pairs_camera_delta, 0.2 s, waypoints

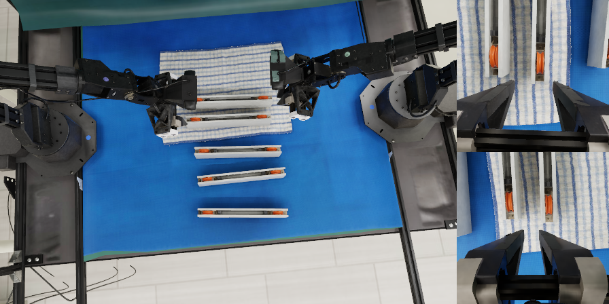R 135 -137 902, -44 20 87, 0 -97 23, 15. L -117 -99 920, 44 19 88, 4 97 -23, 42. Camera 959, -1 -21 -98

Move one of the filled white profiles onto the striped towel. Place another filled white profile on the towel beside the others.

R: position x=-12 y=+61 z=-7 rotation rx=+1.0 ry=+1.7 rz=-1.4 grip=+29 | L: position x=+16 y=+60 z=-14 rotation rx=+1.1 ry=-0.4 rz=+1.6 grip=+2
